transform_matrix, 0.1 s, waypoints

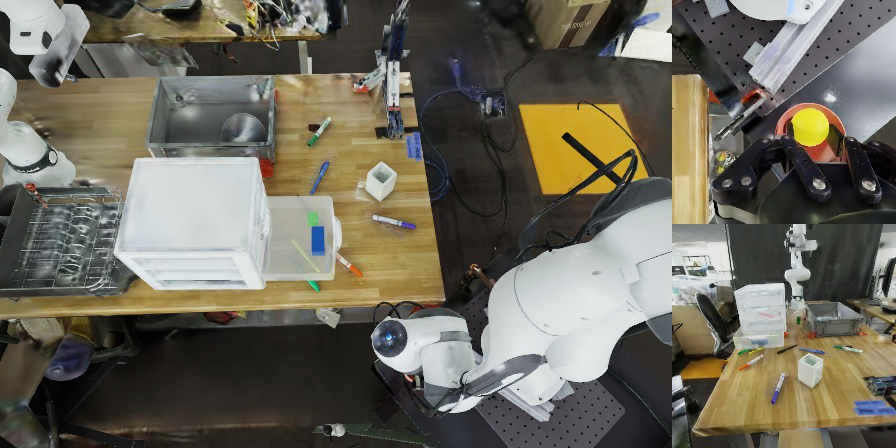R 97 216 102, -24 -29 -93, -77 64 0, 44. Camera 114 499 1229, 34 -28 -90, -62 -78 1
matrix: -0.594 -0.768 -0.239 0.097 -0.712 0.640 -0.289 0.216 0.375 -0.001 -0.927 0.102; gripper: 0.044

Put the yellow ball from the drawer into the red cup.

matrix: -0.588 -0.772 -0.241 0.097 -0.715 0.635 -0.293 0.216 0.379 0.000 -0.925 0.102; gripper: 0.047
